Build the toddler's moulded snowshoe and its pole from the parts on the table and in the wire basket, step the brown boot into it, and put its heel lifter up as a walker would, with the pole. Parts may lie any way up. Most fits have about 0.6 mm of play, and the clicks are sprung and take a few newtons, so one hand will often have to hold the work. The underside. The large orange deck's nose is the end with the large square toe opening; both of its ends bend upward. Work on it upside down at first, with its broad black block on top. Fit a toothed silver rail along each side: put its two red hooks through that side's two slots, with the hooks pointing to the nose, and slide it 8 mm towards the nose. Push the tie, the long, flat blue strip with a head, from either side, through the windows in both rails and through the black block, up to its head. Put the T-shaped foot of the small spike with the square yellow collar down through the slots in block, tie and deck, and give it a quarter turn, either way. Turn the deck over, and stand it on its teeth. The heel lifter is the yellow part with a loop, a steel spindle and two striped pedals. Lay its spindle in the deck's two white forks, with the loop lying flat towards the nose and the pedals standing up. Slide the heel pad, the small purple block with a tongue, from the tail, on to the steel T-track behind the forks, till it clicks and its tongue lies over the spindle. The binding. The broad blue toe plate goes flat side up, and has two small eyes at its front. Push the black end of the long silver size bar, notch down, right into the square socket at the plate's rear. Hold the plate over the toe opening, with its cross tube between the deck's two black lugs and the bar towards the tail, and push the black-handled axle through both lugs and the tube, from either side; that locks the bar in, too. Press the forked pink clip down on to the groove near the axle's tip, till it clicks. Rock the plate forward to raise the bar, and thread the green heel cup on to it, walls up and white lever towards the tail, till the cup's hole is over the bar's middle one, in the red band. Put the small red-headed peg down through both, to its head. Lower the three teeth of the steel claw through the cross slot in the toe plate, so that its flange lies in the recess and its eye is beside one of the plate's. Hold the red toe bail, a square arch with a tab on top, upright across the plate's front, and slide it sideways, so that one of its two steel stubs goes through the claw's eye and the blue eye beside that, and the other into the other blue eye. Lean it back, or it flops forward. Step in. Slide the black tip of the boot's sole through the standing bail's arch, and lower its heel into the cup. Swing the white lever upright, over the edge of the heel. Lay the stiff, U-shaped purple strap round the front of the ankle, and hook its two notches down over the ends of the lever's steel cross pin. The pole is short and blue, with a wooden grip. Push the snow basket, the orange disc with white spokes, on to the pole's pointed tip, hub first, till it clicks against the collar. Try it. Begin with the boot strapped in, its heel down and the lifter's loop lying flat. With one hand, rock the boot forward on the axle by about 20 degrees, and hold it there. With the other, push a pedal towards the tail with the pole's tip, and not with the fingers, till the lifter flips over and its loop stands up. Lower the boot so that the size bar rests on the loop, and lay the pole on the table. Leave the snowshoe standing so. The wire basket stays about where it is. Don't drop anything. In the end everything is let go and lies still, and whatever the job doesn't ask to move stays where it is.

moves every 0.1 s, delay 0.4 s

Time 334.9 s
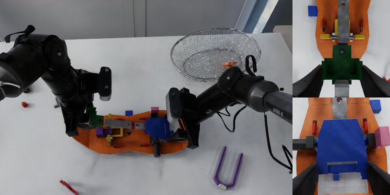C557 R514648322443582497496500600066 L464629319515599500507499400051

hold
hold
hold
L499500501
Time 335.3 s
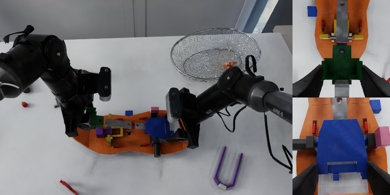C557 R514648322443582497496500600066 L464628318516599500507499400051

L501501501
L503501501
L504502501
L505502501
L505502501
L505503502
L507504503
L508504503
L509505503
L509505503
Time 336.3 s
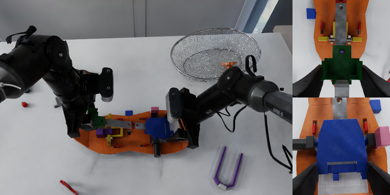C557 R514648322443582497496500600066 L465628318516599500507499400051

L510505503
L509505504
L509505503
L509505503
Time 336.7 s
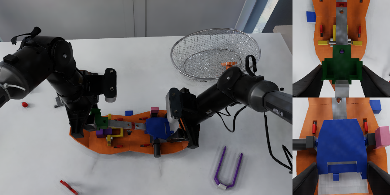C557 R514648322443582497496500600066 L467629318516599500507499400051

L509504503
L509505503
L509505503
L509505504
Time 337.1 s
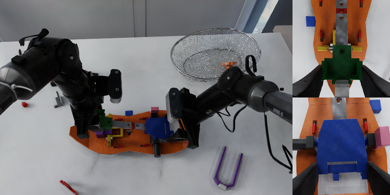C557 R514648322443582497496500600066 L470630318516599500507499400051

L509505504
L509505503
L509504503
L509505503
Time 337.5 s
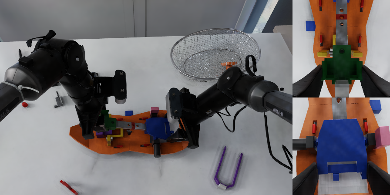C557 R514648322443582497496500600066 L472631318516599500507499400051

L510505504
L508505504
L508505503
L508504503
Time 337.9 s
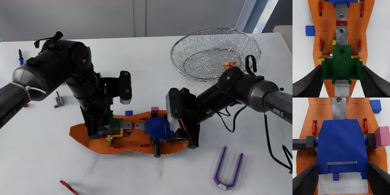C557 R514648322443582497496500600066 L475632319516599500507499400051

L509505503
L510505503
L510505503
L509505503
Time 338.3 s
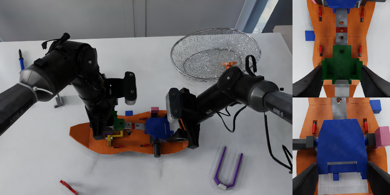C557 R514648322443582497496500600066 L477633319516599500507499400051

L509505503
L509505503
L509505503
L510505503
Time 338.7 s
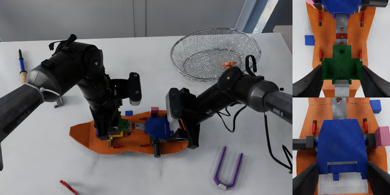C557 R514648322443582497496500600066 L479634319516599500507498400051

L510505503
L509505503
L506504503
L503503502
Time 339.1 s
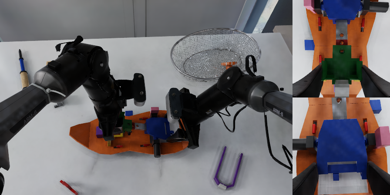C557 R514648322443582497496500600066 L482635319516599500507499400051

L502503502
L502503503
L501502502
L500502502
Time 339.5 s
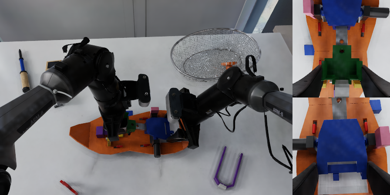C557 R514648322443582497496500600066 L484635319516599500507499400051

L499501502
L499501502
hold
hold
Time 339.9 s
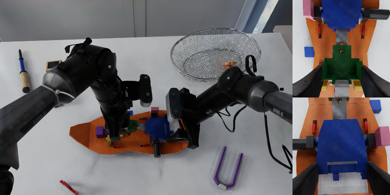C557 R514648322443582497496500600066 L485636319516599500507499400051

hold
R499498500501500495490 L497504501501500495490
R499496501501500490490 L495507502501500490490
R499494501501500486490 L494510501501501486490
R499494499500500485490 L494511501500500484490
R500495499500500486490 L495511501500500485490
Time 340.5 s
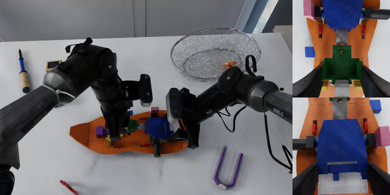C557 R514648322443582497496500600066 L485636320516599500507499400051

R499495499500500487490 L495509501501500487490
R500496499500500490490 L496508501501500489490
R500497499500500491490 L497507500501500490490
R499497499500500491490 L497507500501500491490
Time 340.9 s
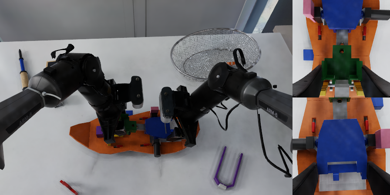C557 R514647322453588498495500600066 L484639320527596501506499400051

R499497499500500491490 L497508500501500491490
R500498499500500493490 L497506500500500493490
R500499500500500496490 L498504500500500495490
L498502500
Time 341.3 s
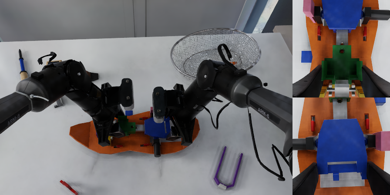C557 R514646322466594499495500600066 L483642320541591502506499400051

L499501500
hold
hold
hold
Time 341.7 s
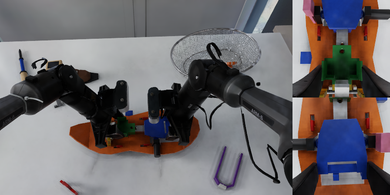C557 R514645322473596499496500600066 L483643320547588502505500400051

hold
hold
hold
hold
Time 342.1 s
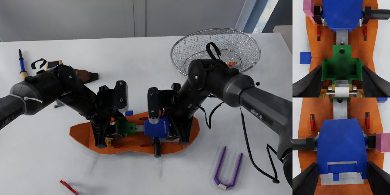C557 R514645322473596499495500600066 L483643320548588502506499400051

L500500500
R500499500 L501499499
R500499501500500500519 L501499499500501500514
R500499500500500500519 L501499499500501500509
R504486501501500500516 L495487499500501500507
R508472503 L490475499
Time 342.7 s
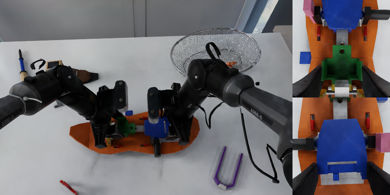C557 R514645322473596499495500600066 L483643320548588502506499400051

R513454502501506503500 L479456497500501500493
R518441500500512505500 L472439496500502500493
R518447493497527511500 L463443498496493503488
R514458487493539517500 L457453500492483507491
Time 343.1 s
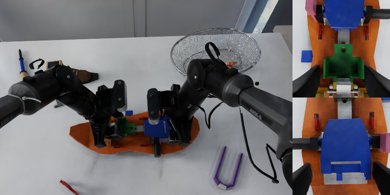C557 R515645320474596497494502600083 L482643320548588503507500400059

R511471483490547520500 L455480504488469511489
R510478483488550521500 L454499508487460514493
R511481486488551521500 L456510511488455514491
R512482488488551521500 L456512514490452514494
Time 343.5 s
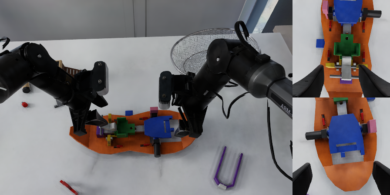C557 R520629318468595498510505599083 L472627322547588505512499401047

R514484489488551521500 L456513515493451513500
R516487490488551521500 L455514516495449512500
R519490490487551521500 L455514517498449511500
R521493490487551521500 L455514516500449510500
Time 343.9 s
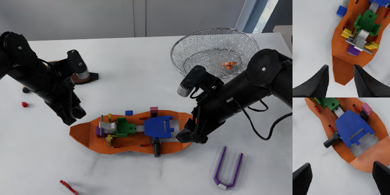C557 R524623310451587504555527579083 L457627324531595509553491416034

R523496490486551521500 L456512516503449509500
R525499490486551521500 L456510517506449508500
R526503490486548520500 L457508518509449506500
R526505490487545519500 L457506518512449506500
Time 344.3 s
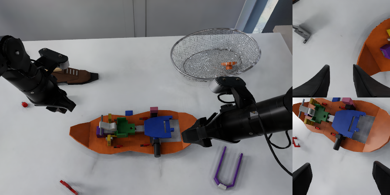C557 R528620304440578519579552533083 L442631329510598515591497458033

R524505492490538516500 L457505518515450504500
R521505493492531513500 L458504519517450503500
R515502498497520507500 L462509519518457502500
R510500502499511503500 L467513519517462501500
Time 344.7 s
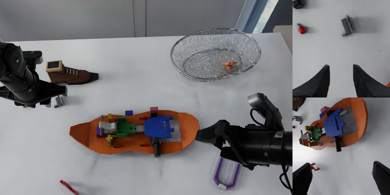C557 R534620300439571535572568486083 L430634333493598520600506507033

R507499504501506500500 L478523515512477501500
R506499504502504500500 L486530511506489501500
R506499504502504499500 L494522506502497501500
R506499503502503499500 L498510504
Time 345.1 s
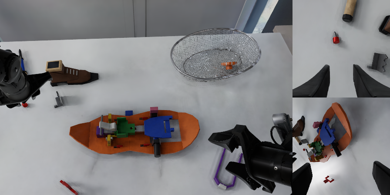C557 R540623296443568547551573455083 L414638339472592528577504564033

R505499503502503499500 L500500503
R503500502 L500497502
L500497502
L500497502
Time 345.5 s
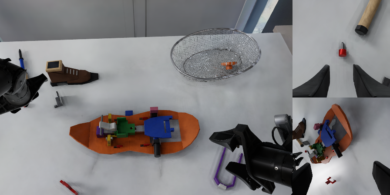C557 R540622296444567548549574454083 L410647341468590529566500575033

L501497502
L501497502
L501498501
L501498501
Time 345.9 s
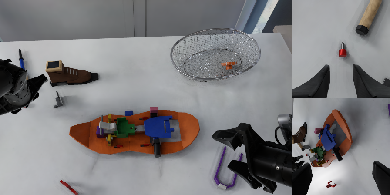C557 R541622297446567551549574454083 L409647341467590529566500575033

L501498501
hold
hold
hold
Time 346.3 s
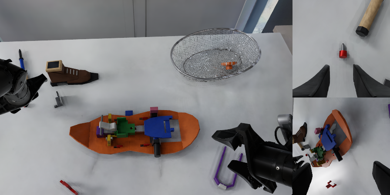C557 R541622297446567551549574454083 L409647342467590529566500575033

hold
L499503500
L499506501
L499508502
L498510502
L498511503
L499511504501501500500
L499511504
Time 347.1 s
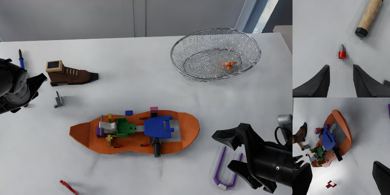C557 R541622297446567551549574454083 L409646342467589530566500575033

L499511504
L498511503
L497512503
L497510503
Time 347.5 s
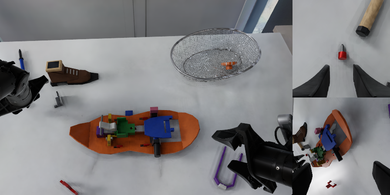C557 R541622297446567551549574454083 L409649342466589529566500575033

L496510504
L495509505
L495509505
L495509505
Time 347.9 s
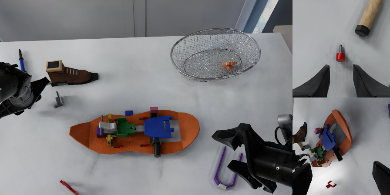C557 R541622297446567551549574454083 L409652343466589530567500575033

L496509505
L497508504
L497508503
L498507502
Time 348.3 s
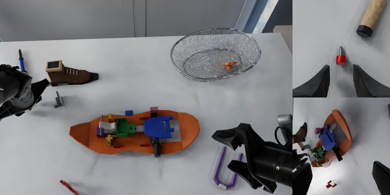C557 R541622297446567551549574454083 L408655344466590529567501575033

L498507502
L498507501
L498508501
L498506500501500499467
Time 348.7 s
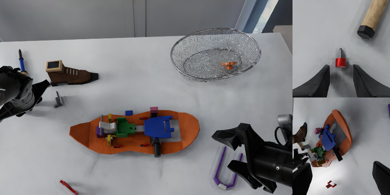C557 R541622297446567551549574454083 L407657345466589529567500575033

L498505500501500499467
L498505499500500500482
L498505498499500500488
L498505498499500500488
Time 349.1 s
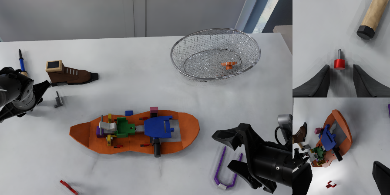C557 R541622297446567551549574454083 L407658345466589530567500575026

L499504498499500500488
L499504498
L499504498
L499503498
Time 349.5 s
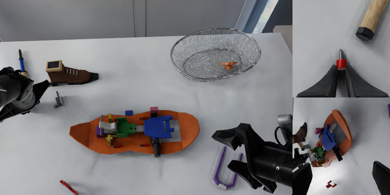C557 R541622297446567551549574454083 L407658346467589531567499575013

L499503498
L500500500500500500490
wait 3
L500485499
L500470498
L505448495500499499490
L509428495501498497490
L536428488501492485490
L561437480501488473490
L581451471499486465490
L591459468498486461490
L594465467495487461490
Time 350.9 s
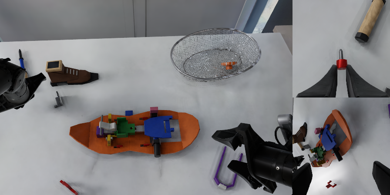C557 R541622297446567551549574454083 L407646344468590530565498576013

L594470465492488460490
L595478464487488460490
L596483464483488459490
L597489465478487459490
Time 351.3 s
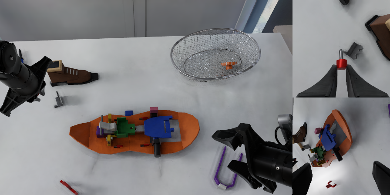C557 R541622297446567551549574454083 L430631337496596527548478585013

L597493466475486459490
L588499471474485462490
L580504477474485465490
L553513487483490477490
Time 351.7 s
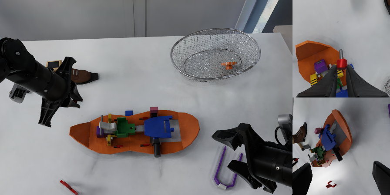C557 R541622297446567551549574454083 L460627328534592518522474594013

L530520495492494487490
L513513499499498495490
L506503501501500497490
L506494501502501497490
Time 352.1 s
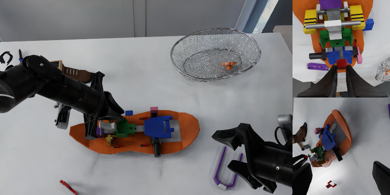C557 R541622297446567551549574454083 L486630320566575504499496600013

L506491500502501497490
L506491500
L505492500
L505492500
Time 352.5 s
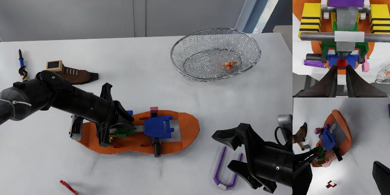C557 R541622297446567551549574454083 L490636320570572503494501600013

L504493500
L503494500
L501495500
L501496500
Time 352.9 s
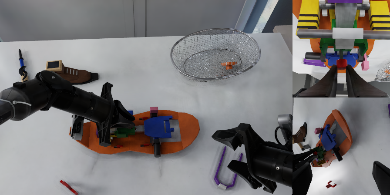C557 R541622297446567551549574454083 L491636320571571504494501600013

L501497500
hold
hold
hold
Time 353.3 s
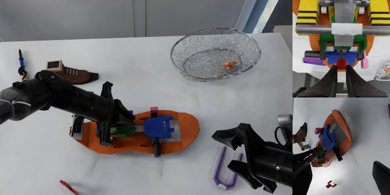C557 R541622297446567551549574454083 L491635320571570504494500600013

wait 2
L502502500503500501490
L504505500507500503490
L504505500507499503490
L501506501505499502490
L499505502502498501490
L497505502
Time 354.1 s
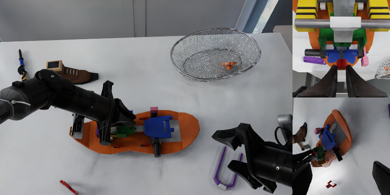C557 R541622297446567551549574454083 L492634320571570505495498600013

L497505502
L497505502
L497504501
L498503501
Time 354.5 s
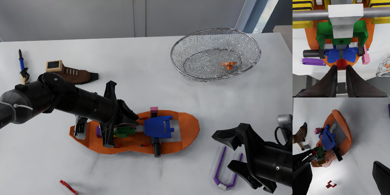C557 R541622297446567551549574454083 L493634320571570508496493600013

hold
hold
hold
hold
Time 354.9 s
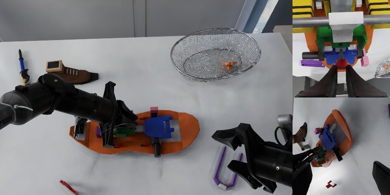C557 R541622297446567551549574454083 L493635320570571509495493600013

L499503501
L499505501
L499506501
L499507500
L500508499
L500509499
L499508499
